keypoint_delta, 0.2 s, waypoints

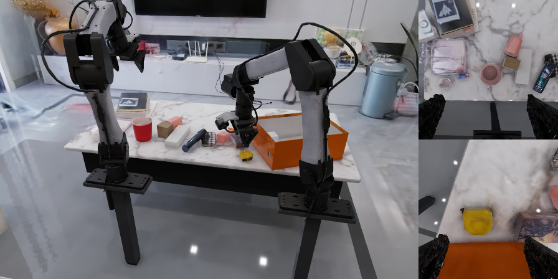R 116 519 940, 0 100 6, -24 -6 97, 84. L -291 297 1063, 8 90 43, 98 1 -20, 94. Camera 602, 0 49 87, 100 0 0

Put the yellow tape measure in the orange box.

R501502493505493487500506486 L500500500
